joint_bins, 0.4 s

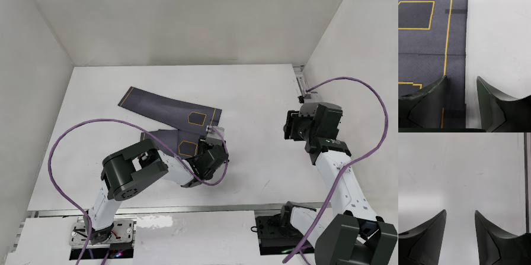R joints -13 60 39 -15 -12 -8, 312 -348 157, 81 2 -59, 2 -100 -1, 39. L joints -65 121 58 33 -45 -21, 314 -72 27, 90 -23 -37, -26 -97 -4, 39. Camera -107 2 856, 50 -3 -87, -3 -100 1

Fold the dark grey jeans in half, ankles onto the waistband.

128 128 128 128 128 128 115 128 136 127 137 128 128 114
